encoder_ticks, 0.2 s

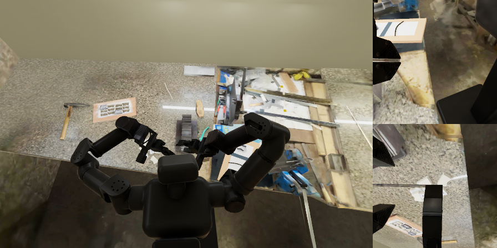R joints 28 -150 -18 -149 -18 11 -14, 316 -9 184, 31 68 -67, 27 61 74, 61. L joints -67 55 -68 -115 -6 -58 -59, 249 32 189, -27 -61 -75, 31 68 -67, 5. Camera -127 -50 1289, 48 0 -88, -3 -100 -2
2361,346,1849,348,1838,2174,1887,61,1282,2674,1272,734,1974,1392,1379,5

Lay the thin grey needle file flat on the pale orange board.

2361,346,1849,348,1838,2174,1887,58,1282,2674,1272,734,1974,1392,1379,0
